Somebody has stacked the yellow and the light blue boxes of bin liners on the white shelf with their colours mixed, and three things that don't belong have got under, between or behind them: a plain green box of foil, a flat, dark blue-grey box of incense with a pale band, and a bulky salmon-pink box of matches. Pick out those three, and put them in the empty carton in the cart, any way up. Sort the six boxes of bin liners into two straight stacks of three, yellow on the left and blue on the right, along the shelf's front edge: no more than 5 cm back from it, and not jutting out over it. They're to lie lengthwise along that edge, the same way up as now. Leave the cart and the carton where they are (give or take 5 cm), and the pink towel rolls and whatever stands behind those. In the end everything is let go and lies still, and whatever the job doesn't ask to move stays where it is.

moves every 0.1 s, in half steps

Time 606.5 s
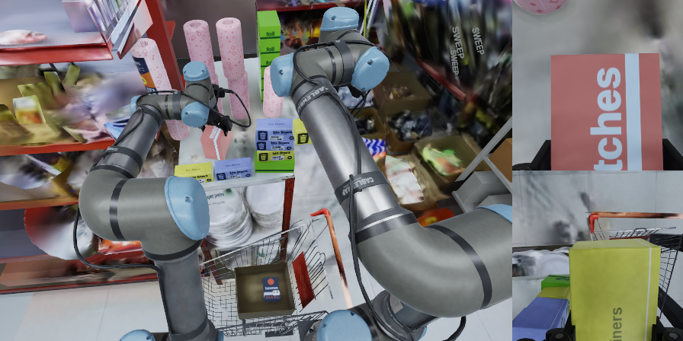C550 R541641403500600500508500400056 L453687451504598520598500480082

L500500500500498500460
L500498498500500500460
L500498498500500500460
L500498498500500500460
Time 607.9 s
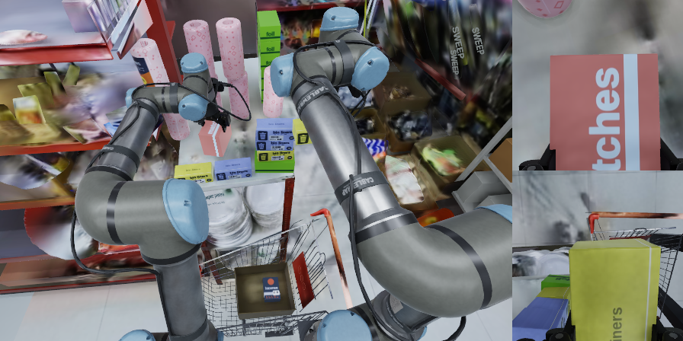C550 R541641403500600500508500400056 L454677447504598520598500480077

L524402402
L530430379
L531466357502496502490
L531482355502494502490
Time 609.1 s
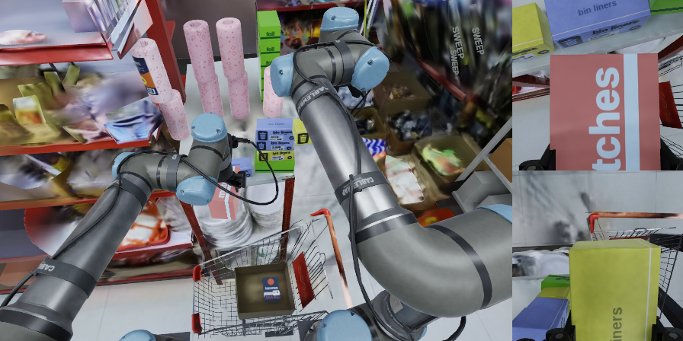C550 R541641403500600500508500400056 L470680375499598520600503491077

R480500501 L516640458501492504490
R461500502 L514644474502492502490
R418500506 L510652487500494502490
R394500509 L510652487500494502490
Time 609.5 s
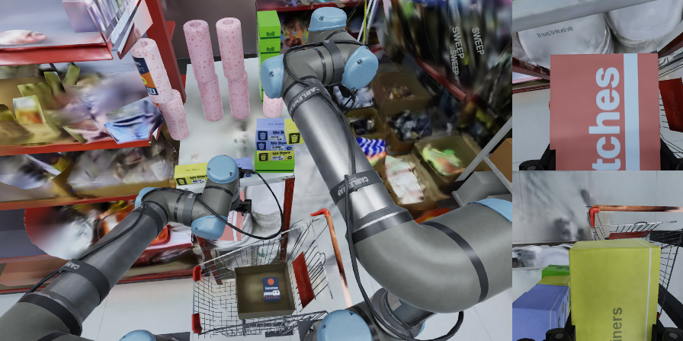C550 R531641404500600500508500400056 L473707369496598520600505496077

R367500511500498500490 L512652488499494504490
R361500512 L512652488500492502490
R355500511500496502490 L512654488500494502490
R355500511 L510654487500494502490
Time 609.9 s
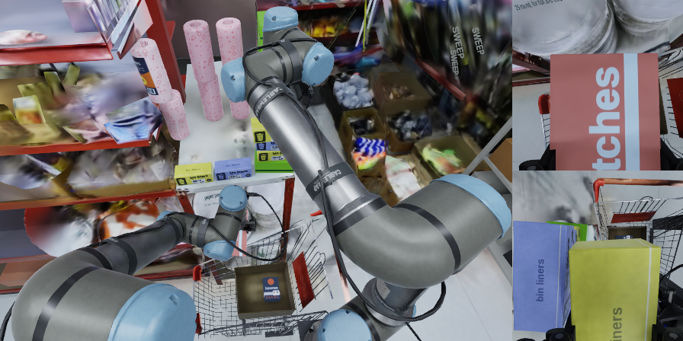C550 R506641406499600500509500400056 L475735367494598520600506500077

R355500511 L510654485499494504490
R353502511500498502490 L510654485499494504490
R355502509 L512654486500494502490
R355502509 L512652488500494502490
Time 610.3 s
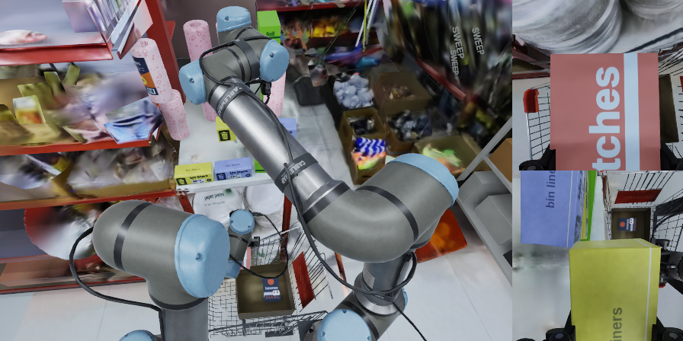C550 R479641408498600500510500401056 L477763364491598520600508504077

R353502509 L512652488500492502490
R353502511500498502490 L512654488499492504490
R355502511 L512654488500494502490
R355502509 L514654488500494502490
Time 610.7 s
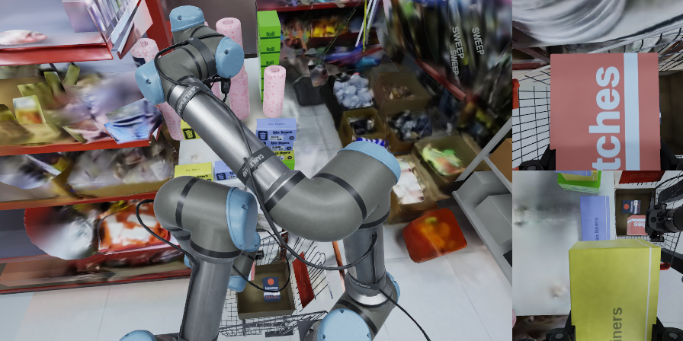C550 R452641410497600500511500401056 L479791362489598519599510508077

R372538508498498502490 L512654488502494502490
R388570508 L512654490501492504490
R437614505 L507654491
R472632500 L507654493
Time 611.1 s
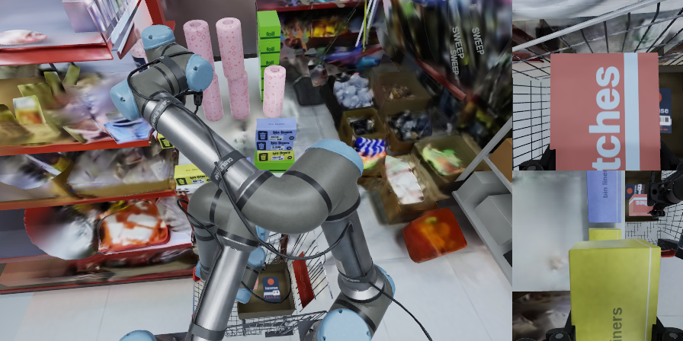C550 R434655411496600499512499401056 L481820360487597519599511512077

R500646498 L503648494
R500636498 L501640496
R500618498 L498606498
R500596498 L498576498
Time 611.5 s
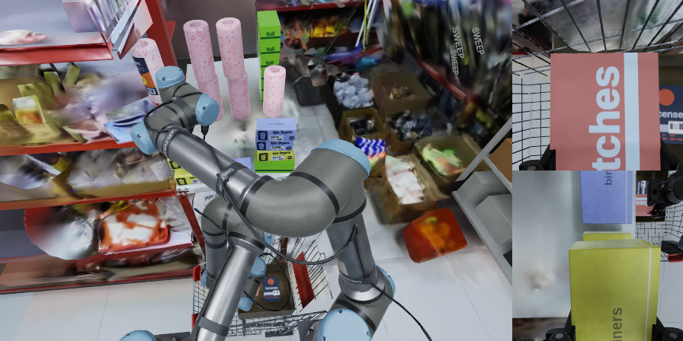C550 R435679411496600499512499401056 L481843360487597519599511512077

R498564500 L498536498
R498548500 L498516500
R498526500
R500512498
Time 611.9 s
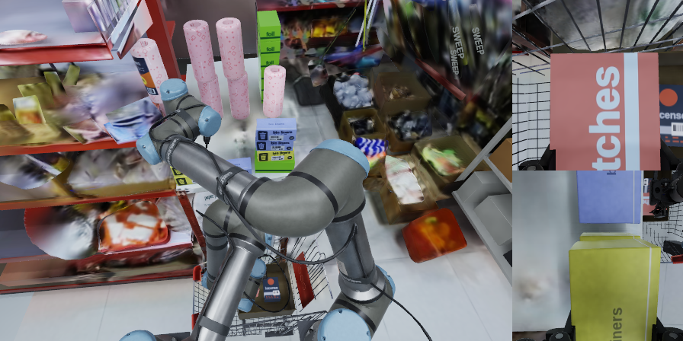C550 R434687411496600499512500401056 L481846360487597519599511512077

hold
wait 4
R498506500 L500520500
R498512500 L500540502500498500490
R498510500502500500522 L500568500
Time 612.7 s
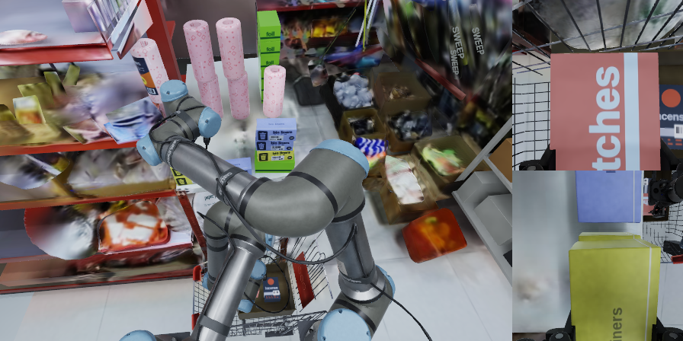C550 R434688411496600499512500401056 L481851360486597519599511512077

R500506500500500500522 L500584500
R500502500500500500522 L500594498
R500502500500500500517 L500596500
R502480502500500500505 L500584498
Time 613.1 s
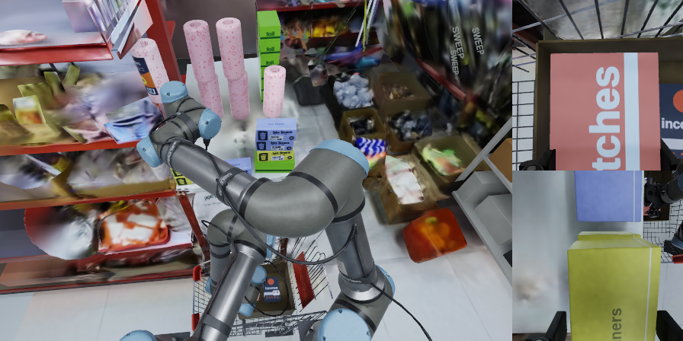C550 R434688411496600499512500401078 L481867360486597519599511513077

R502458502 L500576498
R500414502 L500558498
R500390500 L500548498
R504366501 L500532498
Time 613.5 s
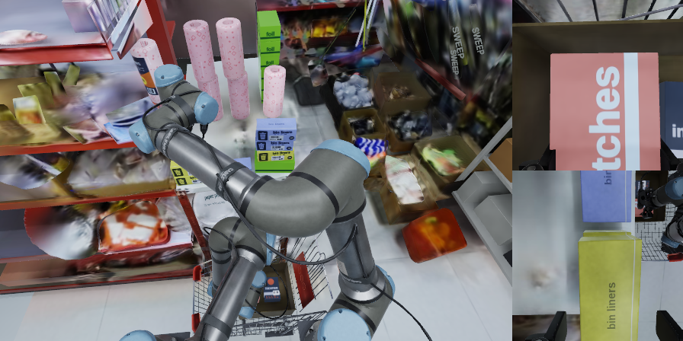C550 R434673411496600499512500401078 L481878360486597519599511513077

R510360501 L500526498
R549380509500502500500 L500514498500500500514
R586408519500504498500 L501506496500500500511
R622446524500506498500 L500500498500500500511
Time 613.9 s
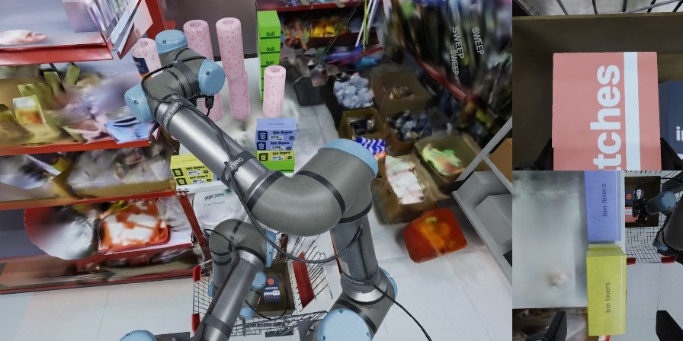C550 R445653413497600499510499401078 L481880360486597519599511513084

R631458527502506498500 L500500498500500500507
R640474526500506498500
R637474528500506498500
R640476526500506498500
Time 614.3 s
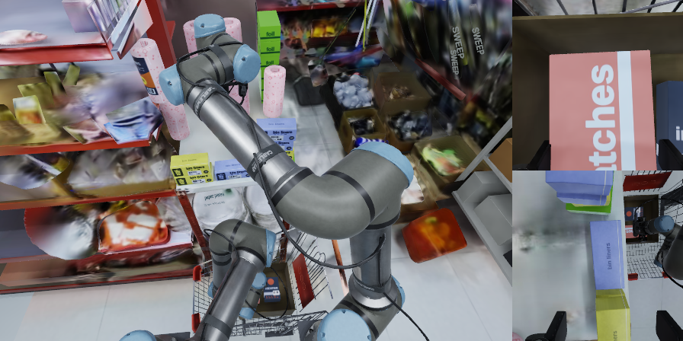C550 R469648418498600500506500400078 L481880360486597520599511513088

R640476526500506498500
R640476526500506498500
R638476526500506498500
R632480523500506498500
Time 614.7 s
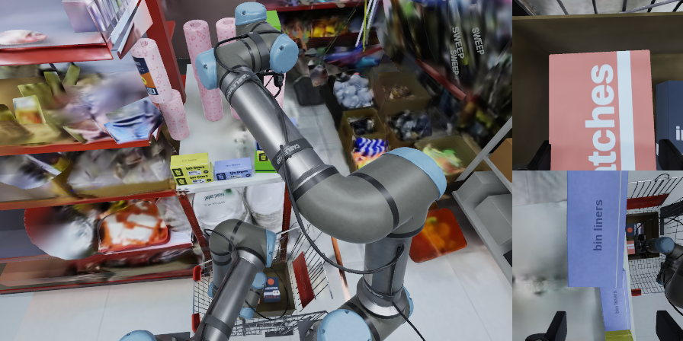C550 R495644423499600500503500400078 L481880360486597520599511513088

R624482522500506498500
R592490518
R567494512500504498500
R532498505
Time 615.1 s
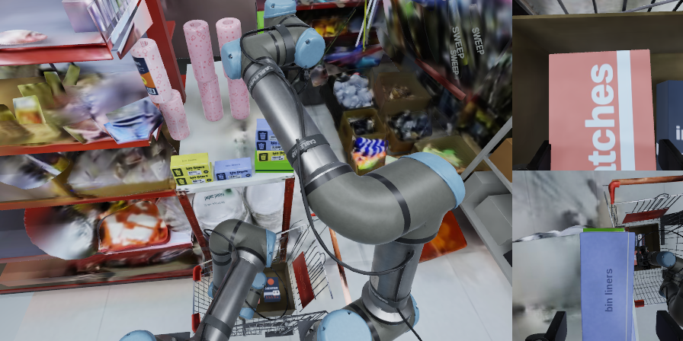C550 R511642426500600500500500400078 L481880360486597519599511513088

R516498502
hold
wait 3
R500524500
R500550500
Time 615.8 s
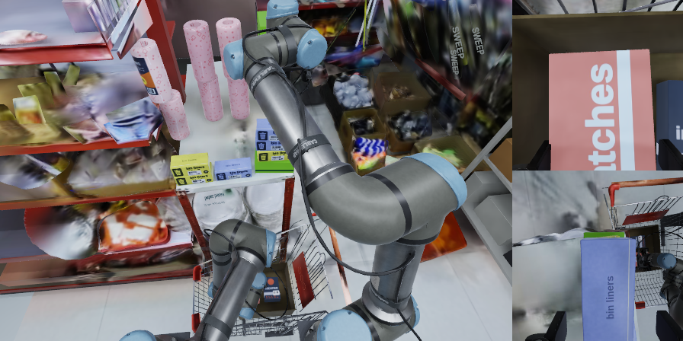C550 R512645426500600500499500400078 L481880360486597519599511513088

R500578500
R500584500
R500574498
R500556498
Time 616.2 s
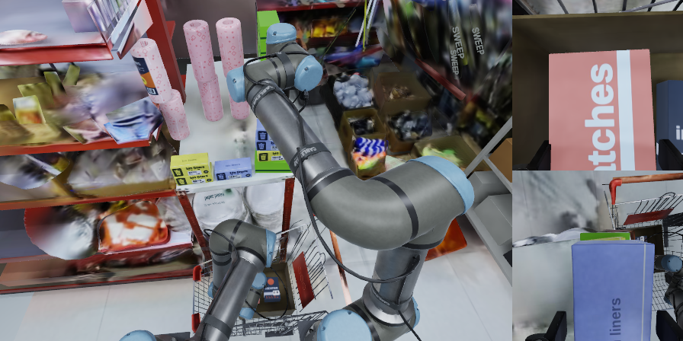C550 R512659426500600500499500400078 L481880360486597519599511513088

R500526500500500500460
R500508500500500500460
R500496500500500500460
R500498500500500500460
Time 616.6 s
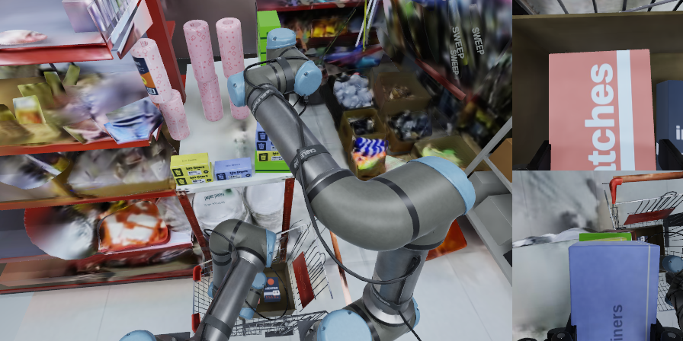C550 R512661426500600500499500400055 L481880360486597519599511513088

R500498500500500500460
R500500500500500500460
R500500500500500500460
hold
L503478494
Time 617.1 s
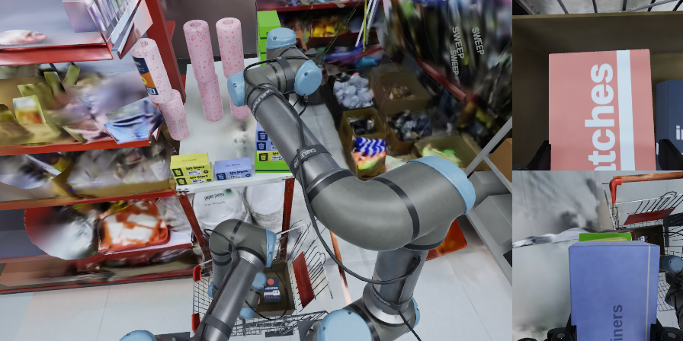C550 R512661426500600500499500400055 L481880360486597519599511513088

L505456491
L509412493
L510386499
L508360503
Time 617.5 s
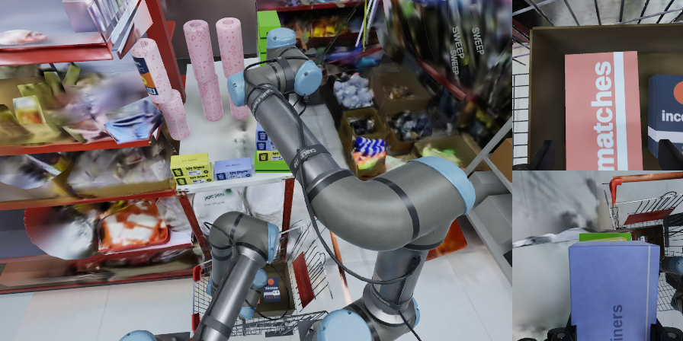C550 R512661426500600500499500400055 L482864357486597519599512513088

L507356505
R496478499 L503352508
R492458499 L501354508
R453446489500496500490 L484358510498488498500
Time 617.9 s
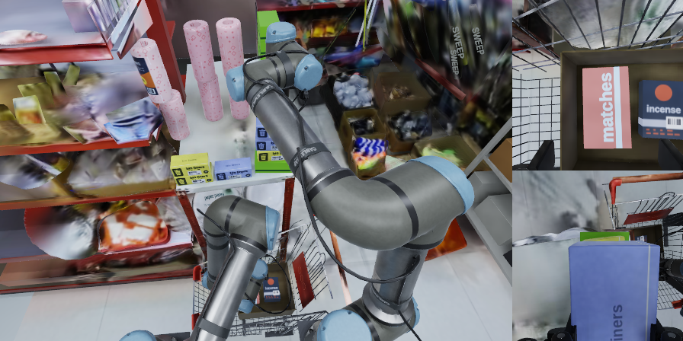C550 R511656426500600500500500400055 L482838358486597519598511513088

R418452480500492500490 L470364512497478493500
R381472469500488500490 L454372513495472491500
R373490467500486500490 L446374512495474491500
R364508464500486500490 L441376514495472491500
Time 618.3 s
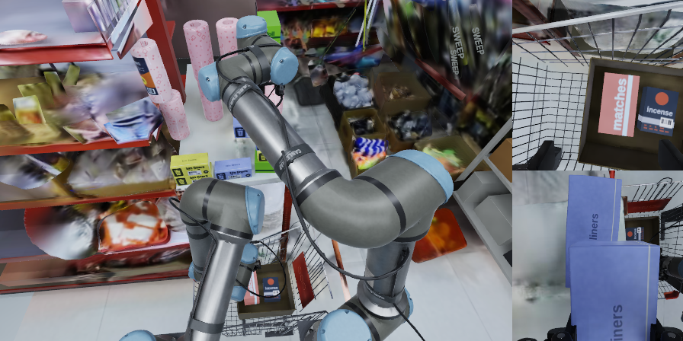C550 R490651421500600500507500400055 L474815359488598513595508529088

R365510466500486500490 L439378513495470491500
R395554475502490500490 L439380513495470491500
R426592483502492500490 L437380513495470491500
R469628491 L437378513495470491500
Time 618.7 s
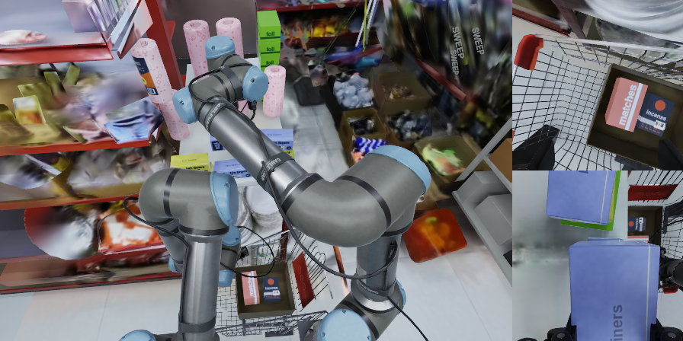C550 R472663416500600500513500401055 L463793361492599507588504546088

R486628496 L437378513495470491500
R500614498 L437380513495470491500
R500592500 L437380513495470491500
R500564500 L444390512495472491500
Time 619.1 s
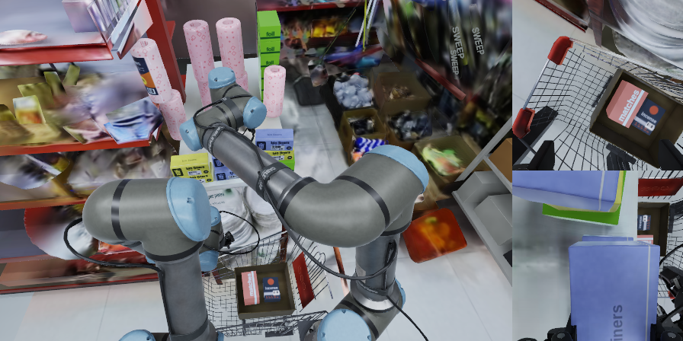C550 R472683416500600501514501401055 L451771362497600502578501562088

R498550500 L448398511497474493500
R500524500 L464430509499482496500
R500512500 L475450508498488498500
L489478506
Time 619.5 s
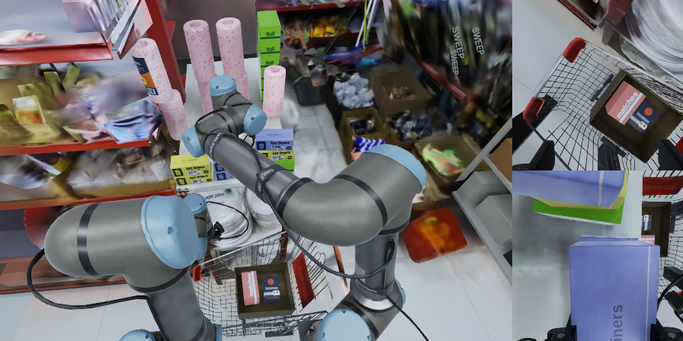C550 R472687416500600501514501401055 L445759363500600499571501570088

L493488505
L497498504
L497498504
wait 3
R500506500
R500512500
R500510500500500498524
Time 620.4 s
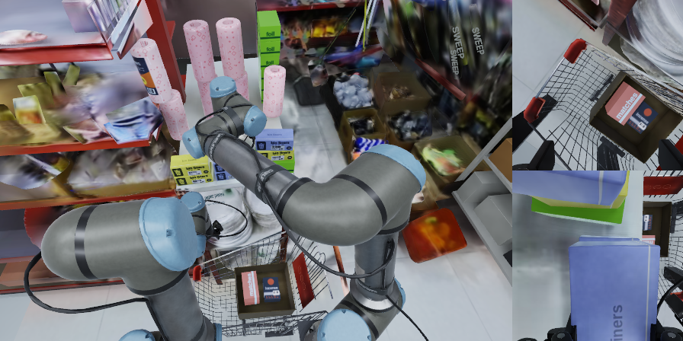C550 R472688416500600501514501401055 L445758364500600499571501571088

R500504500500500498524
R500502500498500498524
R500500500498500500518
R498478500500500502506
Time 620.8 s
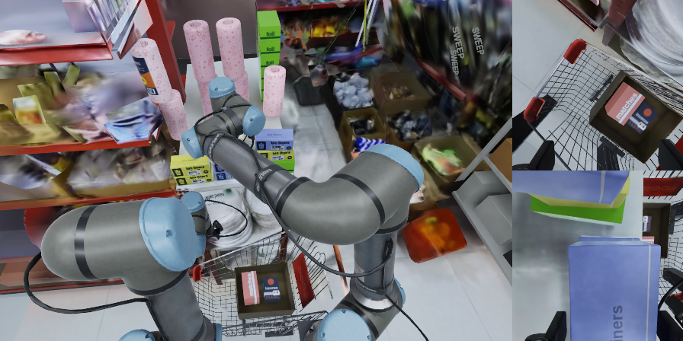C550 R472689416501600500514500401078 L445758364500600499571501571088

R500458500
R500416500
R500390500
R506366501
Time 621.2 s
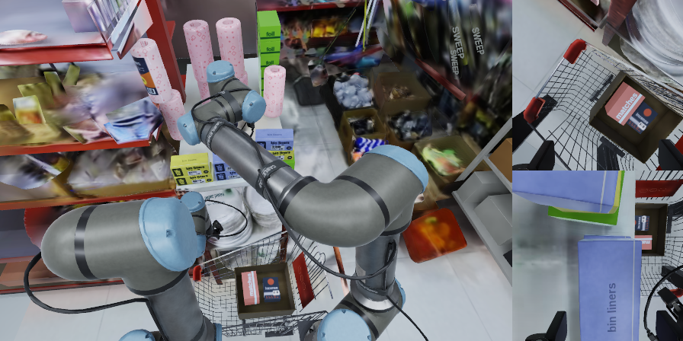C550 R472674416501600500514500401078 L445758364500600499571501571088

R512362502
R555392514500506500500
R591424525500512500500
R624466534500516500500
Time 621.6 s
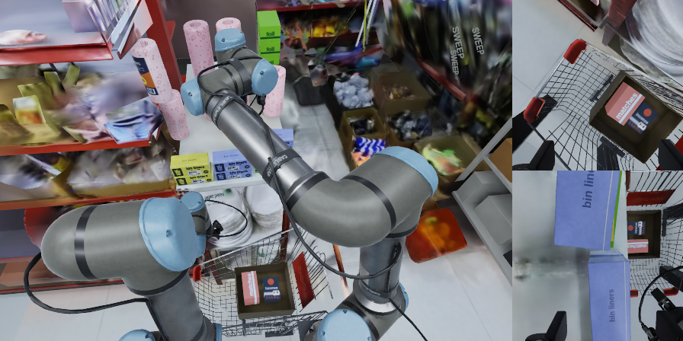C550 R483656419501600500509500400078 L445758364500600499571501571088

R628480535500514502500
R625496532500512502500
R617498531500512502500
R586500523500510500500
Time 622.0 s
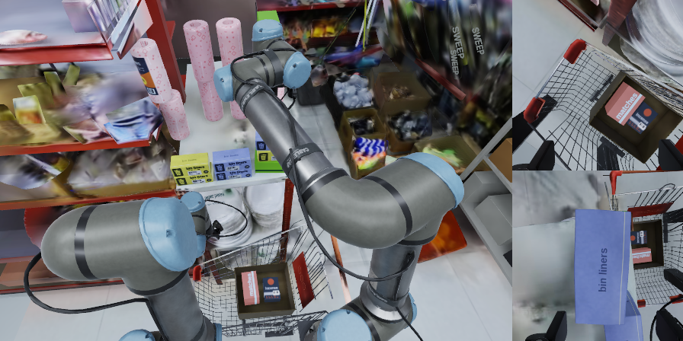C550 R505655425500600500501500400078 L445758364500600499571501571088

R562500515500508500500
R527500506
R514498502
hold
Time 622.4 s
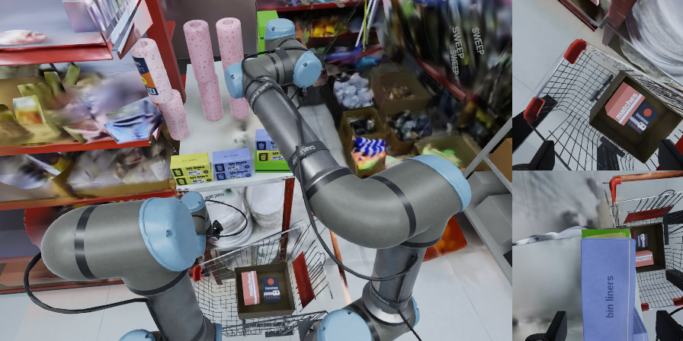C550 R510655427500600500498500400078 L445758364500600499571501571088

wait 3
R500522500
R500548500
R500578500500502500500
R500586500
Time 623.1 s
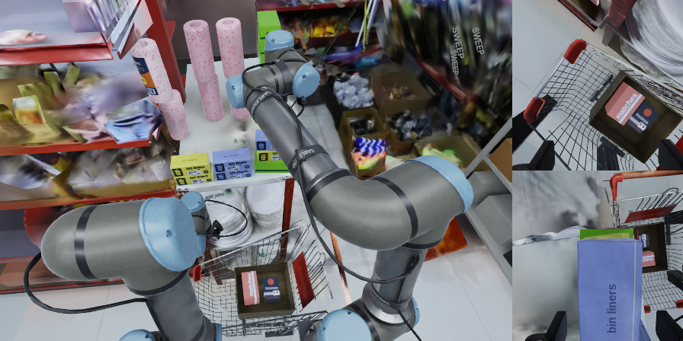C550 R510665427500600500498500400078 L445758364500600499571501571088

R500574500
R500556500
R500528500500500500460
R500512500500500500460
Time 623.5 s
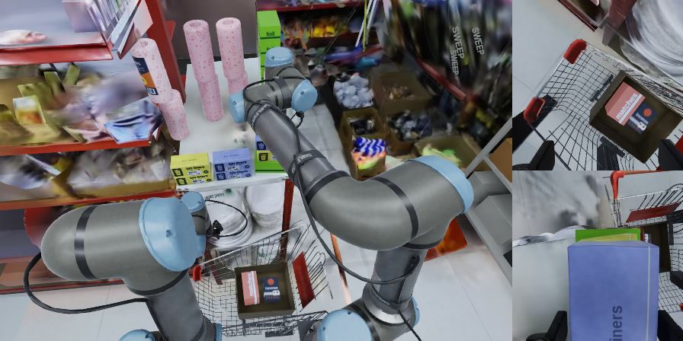C550 R510673427500600500498500400070 L445758364500600499571501571088

R500500500500500500460
R500500500500500500460
R500500500500500500460
R500500500500500500460
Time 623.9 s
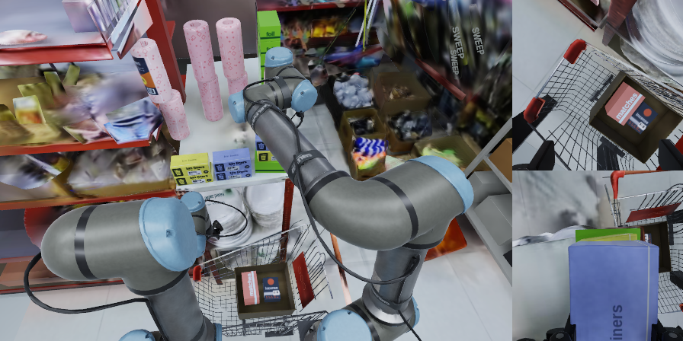C550 R510673427500600500498500400056 L445758364500600499571501571088

R500500500500500500460
hold
R496480497
R490460497
R451452487500496500490
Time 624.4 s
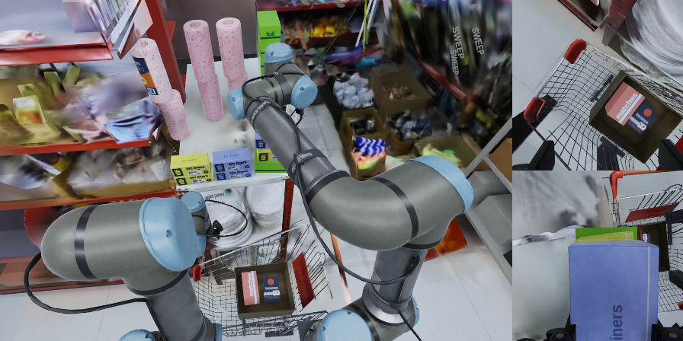C550 R509669426500600500498500400056 L445758364500600499571501571088

R414458477500490500490
R382478467500486500490
R374490465500484500490
R370506465500484500490
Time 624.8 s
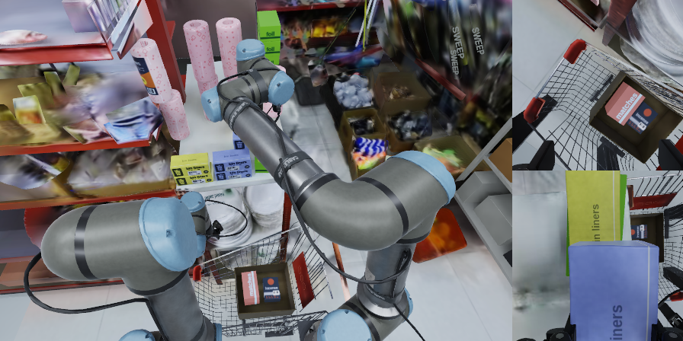C550 R488665420500600500507500400056 L445758364500600499571501571088

R374506465500486500490
R405526474500490500490
R434540482500492500490
R473548494
